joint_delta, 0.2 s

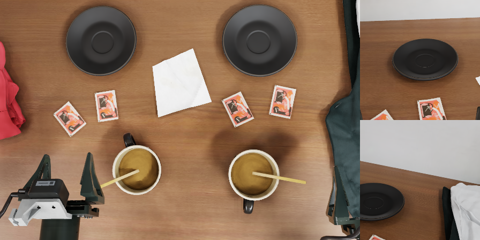R joints 0 2 2 -5 -8 -10, 241 -221 196, 98 15 -9, 16 -97 16, 91. L joints -2 13 5 -7 -4 1, 248 253 175, 97 4 -25, 4 -100 -2, 70. Camera 265 32 718, 10 7 -99, 1 -100 -6

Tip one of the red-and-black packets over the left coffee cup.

L471651601471425431499
